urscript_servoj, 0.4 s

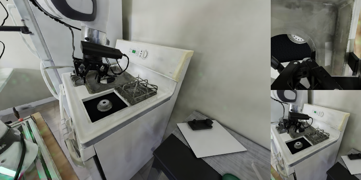R joints 18 -25 -24 -152 -5 117 -75, 333 -17 141, -21 9 -97, -94 25 22, 59. Camera 151 -411 353, 68 51 -53, 62 -78 5
servoj([0.3179, -0.4360, -0.4161, -2.6477, -0.0860, 2.0421, -1.3102])
rq_move(84)

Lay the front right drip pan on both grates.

servoj([0.3566, -0.1082, -0.4638, -2.3487, 0.0038, 2.0123, -1.4292])
rq_move(201)
